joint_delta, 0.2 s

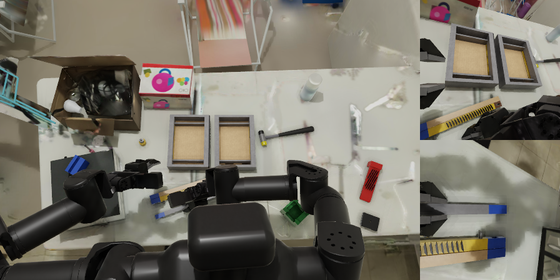R joints -47 -15 95 -98 -16 47 29, 223 131 28, -16 47 -87, 95 32 0, 16. L joints 51 88 18 -140 13 25 -18, 326 216 204, 40 -46 -79, -90 -4 -43, 30. Camera 36 23 1308, 33 0 -94, -3 -100 -1

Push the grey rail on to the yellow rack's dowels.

R509507485512506506502484 L500500500500500500500501
